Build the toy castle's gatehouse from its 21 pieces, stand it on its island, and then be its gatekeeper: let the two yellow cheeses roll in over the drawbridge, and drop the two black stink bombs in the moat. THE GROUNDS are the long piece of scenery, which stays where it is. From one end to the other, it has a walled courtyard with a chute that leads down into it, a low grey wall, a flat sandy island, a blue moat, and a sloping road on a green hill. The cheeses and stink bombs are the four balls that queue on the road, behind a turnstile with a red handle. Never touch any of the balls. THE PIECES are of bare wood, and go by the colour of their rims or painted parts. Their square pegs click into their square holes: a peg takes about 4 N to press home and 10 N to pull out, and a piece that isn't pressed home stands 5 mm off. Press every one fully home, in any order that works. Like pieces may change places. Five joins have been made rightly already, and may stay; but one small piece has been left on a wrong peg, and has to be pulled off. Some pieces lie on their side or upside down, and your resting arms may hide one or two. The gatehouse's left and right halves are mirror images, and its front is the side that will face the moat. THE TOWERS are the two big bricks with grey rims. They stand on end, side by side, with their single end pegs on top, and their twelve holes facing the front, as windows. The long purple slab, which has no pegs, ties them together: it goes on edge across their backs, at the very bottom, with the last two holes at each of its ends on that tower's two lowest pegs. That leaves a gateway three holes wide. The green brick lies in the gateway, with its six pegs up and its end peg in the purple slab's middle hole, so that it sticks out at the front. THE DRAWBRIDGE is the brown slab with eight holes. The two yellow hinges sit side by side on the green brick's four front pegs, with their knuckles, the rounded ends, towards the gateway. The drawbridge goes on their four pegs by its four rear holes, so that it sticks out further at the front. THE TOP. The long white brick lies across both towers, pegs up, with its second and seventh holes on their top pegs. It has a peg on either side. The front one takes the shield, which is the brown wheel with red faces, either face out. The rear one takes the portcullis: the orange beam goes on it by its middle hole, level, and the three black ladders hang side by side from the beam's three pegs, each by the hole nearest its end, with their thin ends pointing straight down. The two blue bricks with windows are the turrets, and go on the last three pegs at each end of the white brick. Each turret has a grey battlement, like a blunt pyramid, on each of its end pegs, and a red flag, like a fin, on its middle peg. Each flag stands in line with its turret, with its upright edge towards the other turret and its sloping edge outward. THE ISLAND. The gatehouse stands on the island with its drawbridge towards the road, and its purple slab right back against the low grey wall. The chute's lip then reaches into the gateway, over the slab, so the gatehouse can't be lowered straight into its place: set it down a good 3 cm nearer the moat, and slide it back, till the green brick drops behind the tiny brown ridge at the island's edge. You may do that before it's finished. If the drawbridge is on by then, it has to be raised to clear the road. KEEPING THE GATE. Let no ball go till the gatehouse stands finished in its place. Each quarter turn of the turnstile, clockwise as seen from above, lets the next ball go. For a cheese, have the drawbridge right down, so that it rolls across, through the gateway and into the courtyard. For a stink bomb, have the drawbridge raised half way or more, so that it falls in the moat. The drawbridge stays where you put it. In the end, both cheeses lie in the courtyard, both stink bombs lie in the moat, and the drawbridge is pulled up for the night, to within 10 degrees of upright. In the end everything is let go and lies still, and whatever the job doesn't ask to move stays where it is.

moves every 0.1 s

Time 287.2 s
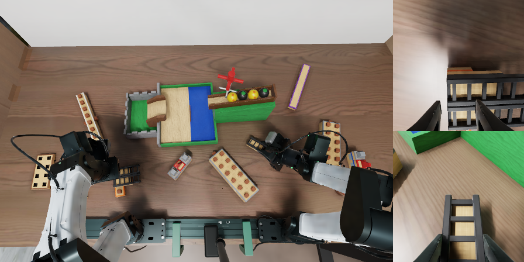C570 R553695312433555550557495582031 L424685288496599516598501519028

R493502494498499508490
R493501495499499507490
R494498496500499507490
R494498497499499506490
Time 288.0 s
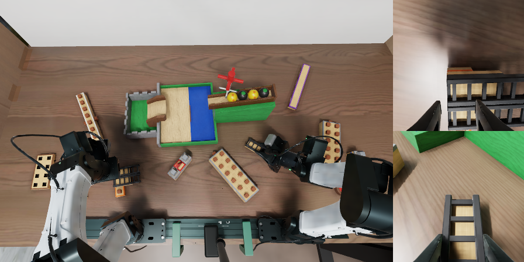C570 R552698311430551550556495583031 L424685288496599516598501519028

R497502495496501503490
R497502496496500502490
R497502496496500502490
R497501496496500502490
R497501496497500502490
R497501497497500502490
R497501496497500502490
R497501496496501502490
R497501496496501502490
R498502496496501502490
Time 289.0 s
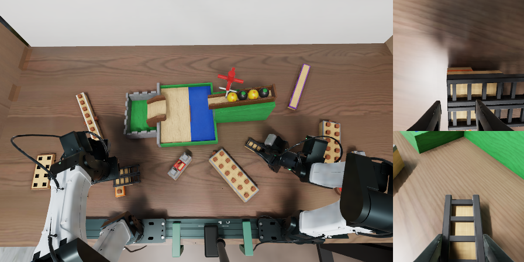C570 R552698311430550550556496583031 L424685288496599516598501519028

R498502496497501502490
R498501496497500502490
R497502496496500502490
R497501496497500502490
R497501497497500502490
R497501496497500502490
R497501496497500502490
R497501496497500502490
R497501496496500502490
R497502496496500502490
R498501497497500502490
R498501497497500502490
R497501497497500502490
R497501497497500502528
R497501496497500502528
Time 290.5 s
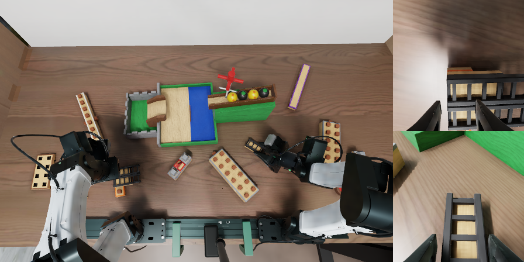C570 R552698311430551550557497582049 L424685288496599516598501519028

R497500497497500502517
R497498498498500503500
R497497498499499503500
R496497498499499503500
R496497498499499503500
R496496499499499503500
R496497499499499503500
R496496499
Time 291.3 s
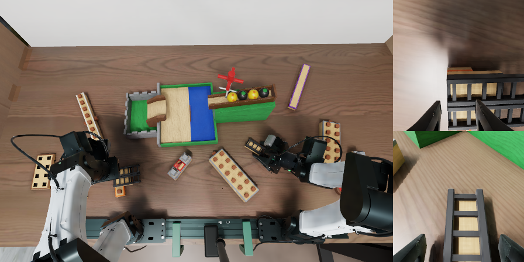C570 R552699310431552549557498582057 L424685288496599516598501519028

R496496499
R496496499
R496496499
R497496499
R497496499
R496496499
R496496500
R496496500
R497496500
R497496500
R496496500
R496496500
R497496500
R497496500
R496496500
R496496500
R497496500
R497496500
R496496500
R496496500
R497496500
R500494498 L501496500498500499500
R502491496 L501493500496500499500
